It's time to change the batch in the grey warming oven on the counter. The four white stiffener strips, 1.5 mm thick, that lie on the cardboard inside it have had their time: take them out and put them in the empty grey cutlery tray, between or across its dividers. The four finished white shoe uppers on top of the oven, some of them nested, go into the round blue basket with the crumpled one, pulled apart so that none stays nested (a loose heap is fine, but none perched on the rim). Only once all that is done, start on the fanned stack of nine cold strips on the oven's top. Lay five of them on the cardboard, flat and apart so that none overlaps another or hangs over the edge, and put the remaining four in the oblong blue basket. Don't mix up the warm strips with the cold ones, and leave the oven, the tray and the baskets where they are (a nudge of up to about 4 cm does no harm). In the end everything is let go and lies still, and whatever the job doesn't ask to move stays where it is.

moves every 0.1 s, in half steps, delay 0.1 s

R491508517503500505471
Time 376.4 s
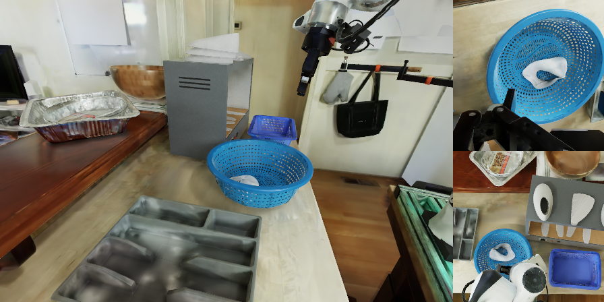C526 R551538403478595479468473409085e662446350

R485514534507500508471
R466532577515502519474
R449548612522502527484
R438564639528502533493
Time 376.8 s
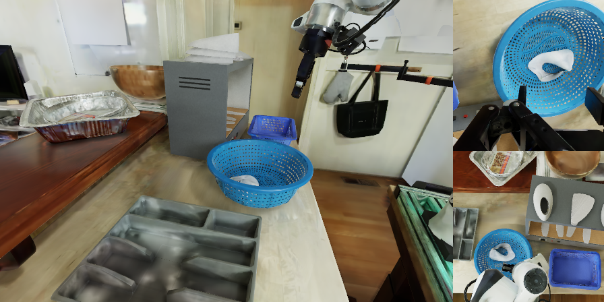C526 R548540408473595484468476408059e659445351

R434572650530502536500
R429574655531500535500
R428572656533500534500
R428568656533500534500
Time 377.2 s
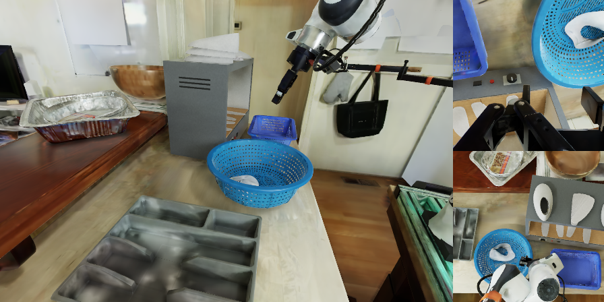C526 R539549429455589497470482406055e648446357

R424562658534502531500
R426554650534502527500
R430550643533500525500
R440540621530500520500
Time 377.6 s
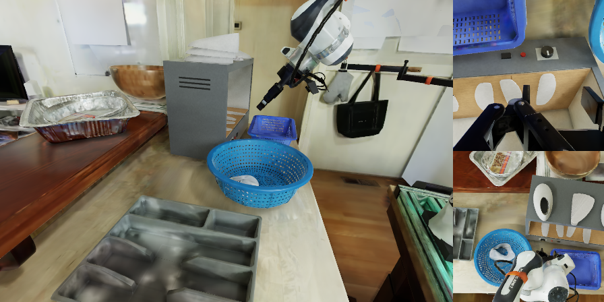C526 R530558448440580509471489405055e631450364

R450532607525500516500
R461520582520500511500
R469510559514500508500
R478502538510500506500
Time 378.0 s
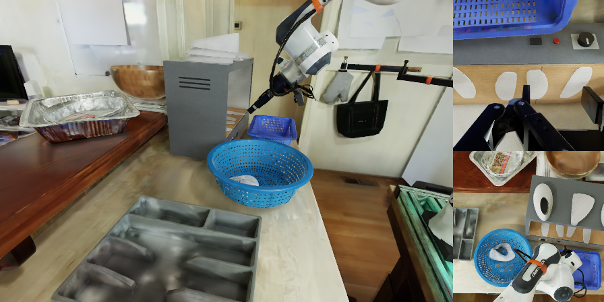C526 R524564461434573517471497404055e619455370

R483496523507498505500
R488492516505498504500
R491490512
R493492511
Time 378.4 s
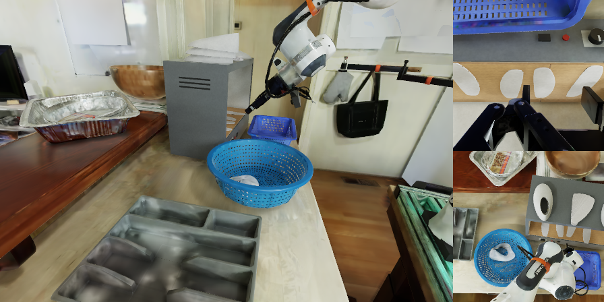C526 R523565464434572519471498404055e616457371

R494492510
R495496507
R496498505
hold
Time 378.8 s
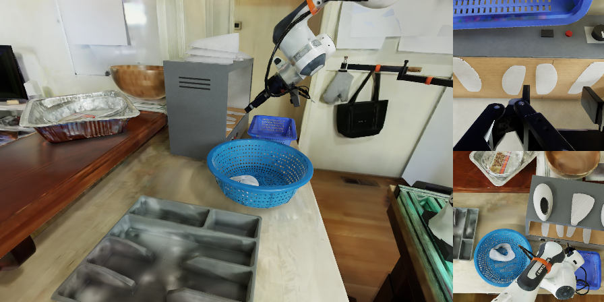C526 R522564465433571520471499404055e616457372

hold
hold
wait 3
R484506504
R468514509500496500500
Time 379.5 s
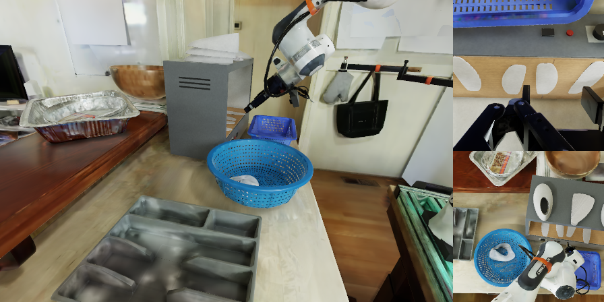C526 R522564465432571520471499404055e616458372

R446524515
R430534519502494499500
R420540525499494498500
R415544528499492498500
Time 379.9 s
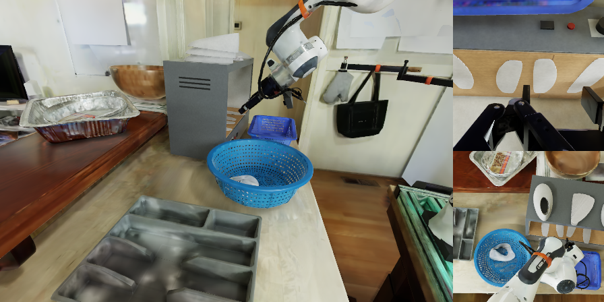C526 R515566466432571518475500403055e611461374

R417546531
R419546532
R434542526
R447538521
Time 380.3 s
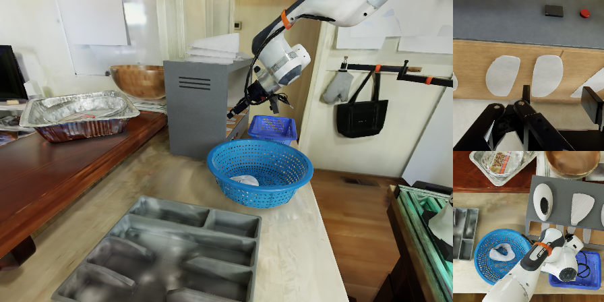C526 R504573469431571515479500402055e603469378

R463532516
R475526512
R483518510
R489510509
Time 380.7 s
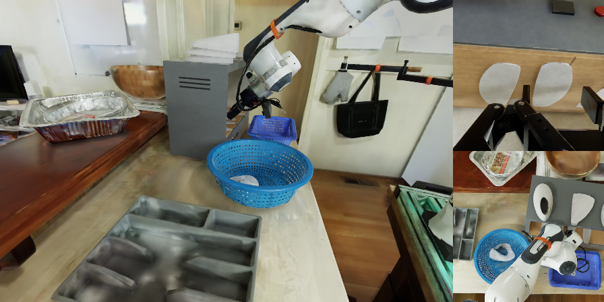C526 R498578470431571515479500402055e598474380

R491502505
R495500503
R497500502
hold
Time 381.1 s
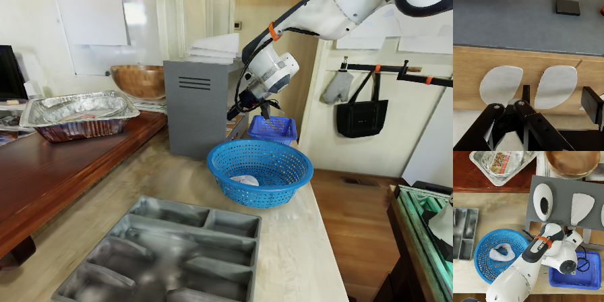C526 R498579471431571515479501402056e598475381

hold
hold
hold
R500500500500500500474
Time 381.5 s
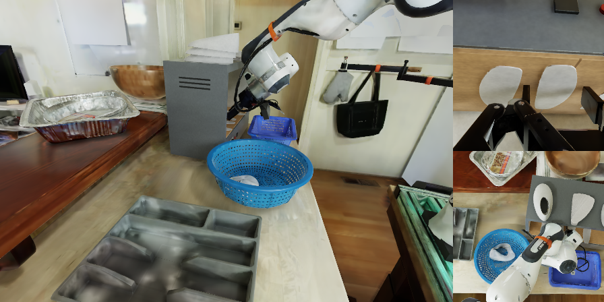C526 R497579471431571515478499402056e597476381

R500500500502500499474
R502500499502500499477
R502502499501500497487
R503504498501500497492
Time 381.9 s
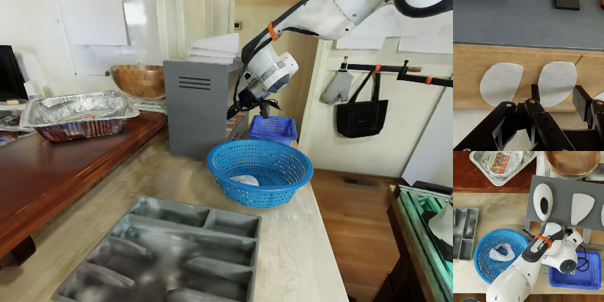C526 R497579471431571515478499403038e597476381

R503504498501500497492
R503504498501500497492
R503504498
R503504498
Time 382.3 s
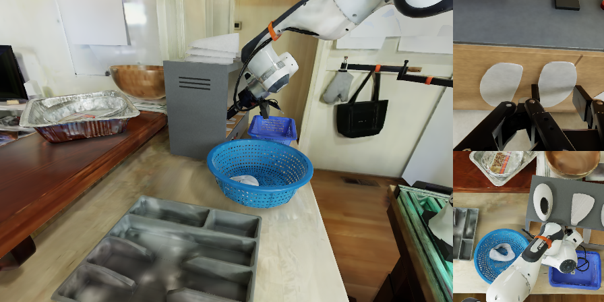C526 R497579471431571515478499403038e597476381

R503504498
R503504498
R503504498
R503504498
R503502498
R503504498
R503504498
R503504498
R503504498
R503504498
R503504498
R503504498
R503502498
R517490493
R530476488
R579466469500496500490
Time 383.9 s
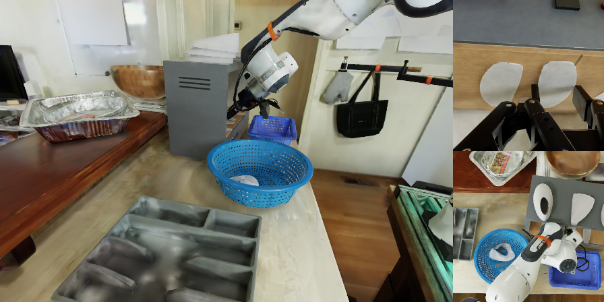C526 R497579471432571516478500403038e598475380

R624458448499494498490
R662450429500490500490
R684442414499488503490
R671436384500482504490
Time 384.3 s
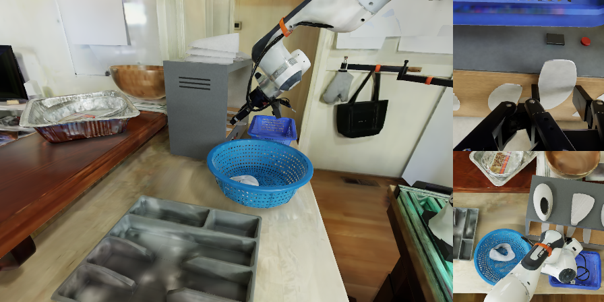C526 R512578467435574515478501402038e605467378

R652432358499478507490
R595436324499466507490
R548442300498456505490
R501452288500450504490
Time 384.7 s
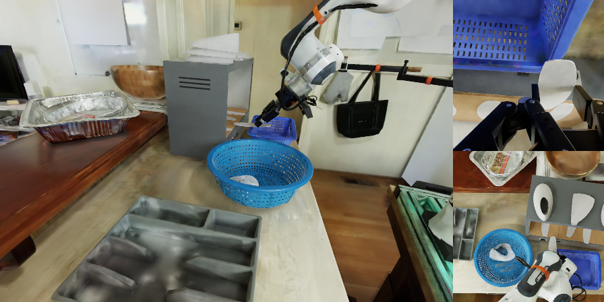C526 R532574451436576509487501401038e621455370

R472458286502448503490
R463464293502450503490
R462468303504450502490
R463468314504454500490
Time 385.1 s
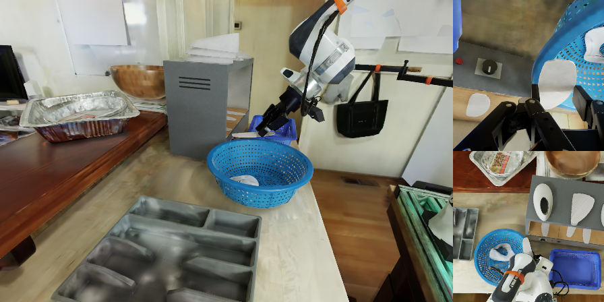C526 R528572420437577493511500401038e630449362

R463468318504454500490
R463468321504458500490
R461470322503458501490
R461472322502460499490
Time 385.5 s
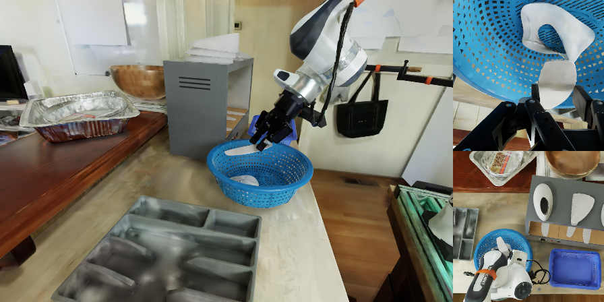C526 R521571391443579479536502407038e632448356

R460472325502460499490
R460474325501460497490
R457472327501460497490
R451472328501460497490
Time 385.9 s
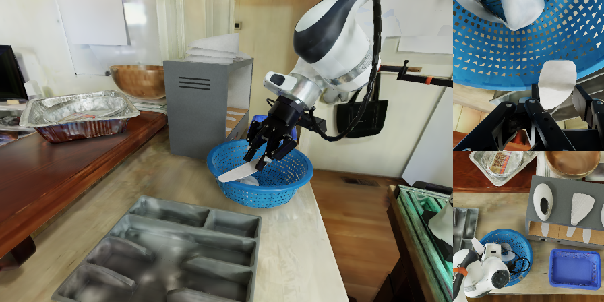C526 R516571363451582469556501417038e632448352

R445474326501460497490
R442480328498460497490
R441486331497460495490
R444500353497462495490
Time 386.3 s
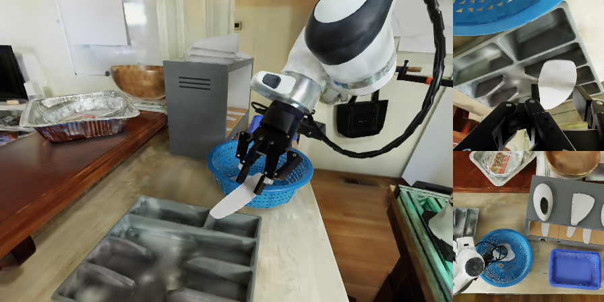C526 R511569336461584462572503431038e629448348

R447510371496464493490
R456532406494474494490
R460546430494484497490
R469562458494492497490
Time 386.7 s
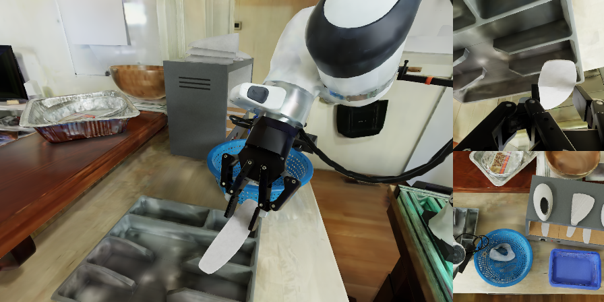C526 R506572317470585457583501444038e621451346

R472570475494496501490
R472564488495498503490
R474558494496498505490
R475536496497498506490
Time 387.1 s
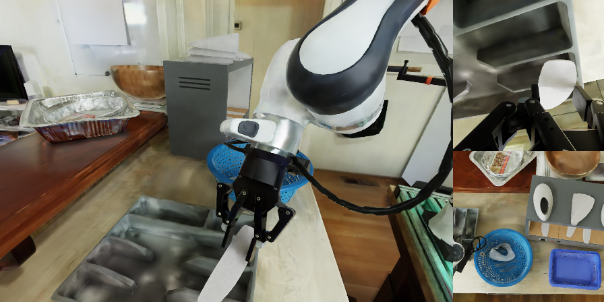C526 R506584313474586456584498445038e613456345

R473516497495498507490
R473498497495500507490
R475488496495500507490
R476486498495500507490
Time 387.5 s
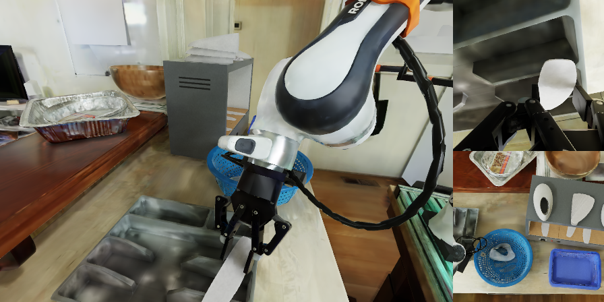C526 R505589312474586456584498446038e608458345

R478486498495498507490
R478486498495498507490
R479486500495498507490
R482488501496500505490
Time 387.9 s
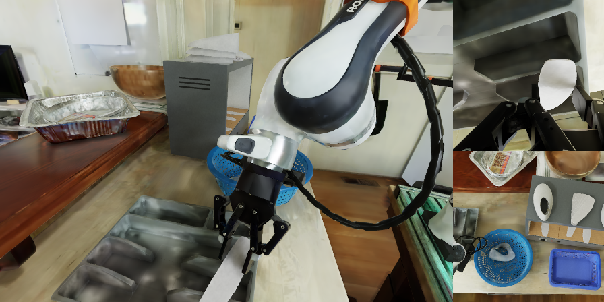C526 R504588312473585456584499446038e608458345

R488492500
R495496498
hold
R502500496
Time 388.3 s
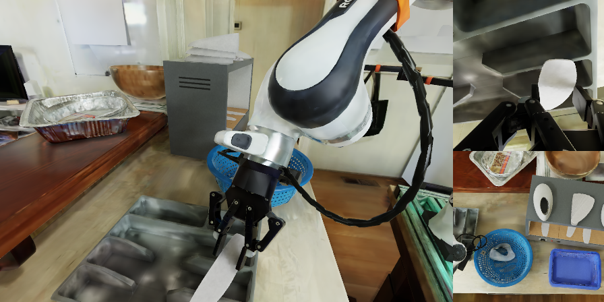C526 R502587313471584455584500445038e608458345

R503500498
R503500498
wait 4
R503498501500500500518
R501498502500500500518
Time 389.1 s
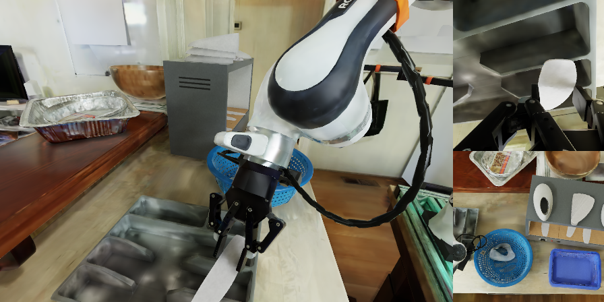C526 R502587312471584454584499446039e608458345

R501498502500500500517
R501498502500500500508
hold
hold
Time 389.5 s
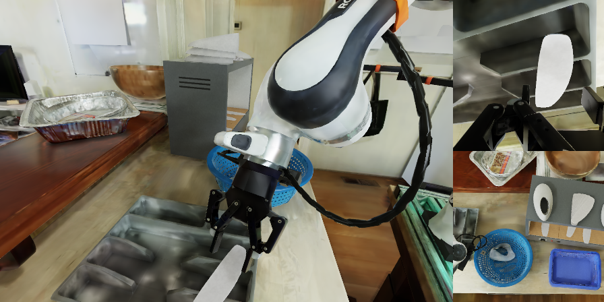C526 R502587312471584454584499446056e608458345

hold
R505478504
R507456508
R515414535
R527380563500502500500
R542388614500522500500
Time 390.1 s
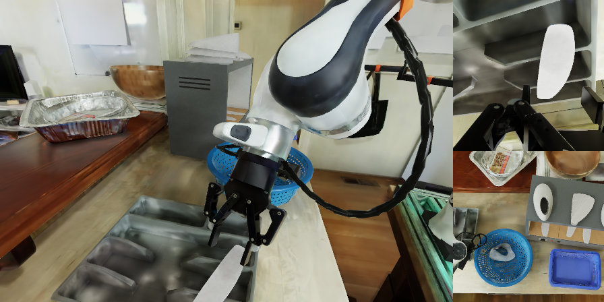C526 R501582314471583453585500447056e611456346

R555408650500542500500
R568448673500552500500
R571474678497554499500
R565490679498556501500
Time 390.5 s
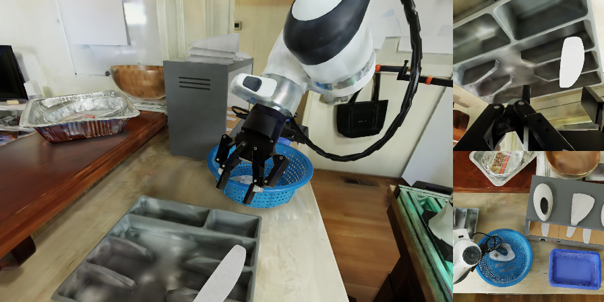C526 R505568335461582458574501433056e624450349

R557496681501556502500
R553496682502554503500
R552496680503552505500
R550494681503552505500
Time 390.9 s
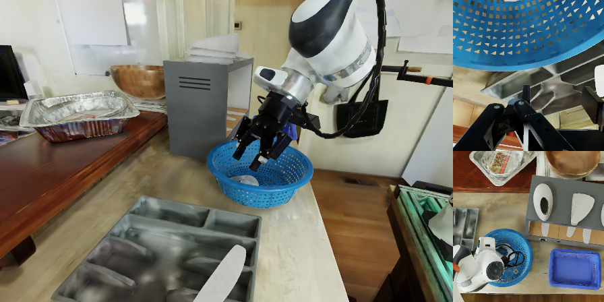C526 R511568363450581468553499415056e631448352

R548494682503552505500
R547494680502552503500
R547494680502552503500
R545494681502552503500
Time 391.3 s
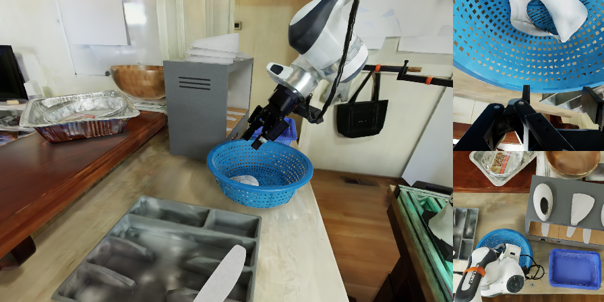C526 R517567391442579482529499404056e633448356

R540494684502552503500
R520498684502554503500
R502506685502558503500
R462518669503552505500
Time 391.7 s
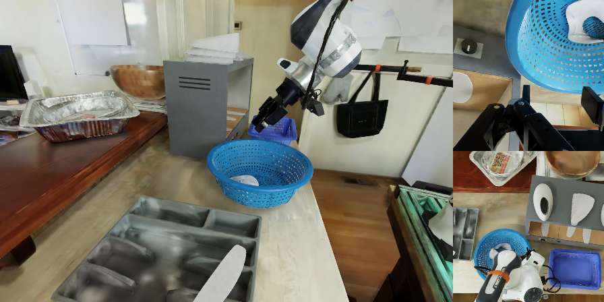C526 R524565418436577497503498400056e632448359

R429530651503544505500
R399540626506536506500
R381548614507532505500
R386552595508528502500
